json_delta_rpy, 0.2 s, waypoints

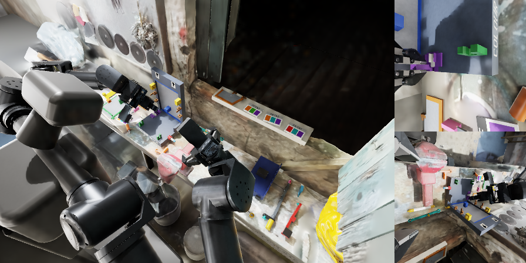R 334 -180 244, 32 73 -60, 92 -11 37, 107. L 468 218 58, 52 1 -85, 0 100 1, 10. Camera 12 -461 824, 48 41 -77, 65 -76 0

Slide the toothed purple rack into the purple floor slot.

{"right": {"position": {"x": 0.2, "y": -0.1, "z": 0.0}}, "left": {"position": {"x": -0.4, "y": -5.3, "z": 0.0}, "rotation": {"roll": -0.1, "pitch": 0.1, "yaw": -0.2}, "grip": 0.00}}
